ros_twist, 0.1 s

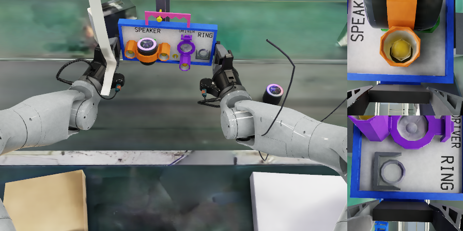R 688 -132 206, 98 19 -3, 3 -1 100, 56. L 709 175 209, 94 -33 -3, -3 1 -100, 56. Camera 0 11 855, 58 -1 -81, 0 -100 1

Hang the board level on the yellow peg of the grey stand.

right_twist: {linear: {x: 0.005, y: 0.009, z: 0.022}, angular: {x: 0.00, y: -0.06, z: 0.01}}
right_gripper: {position: 0.015}
left_twist: {linear: {x: 0.001, y: 0.000, z: 0.007}, angular: {x: 0.00, y: 0.00, z: 0.00}}
left_gripper: {position: 0.014}
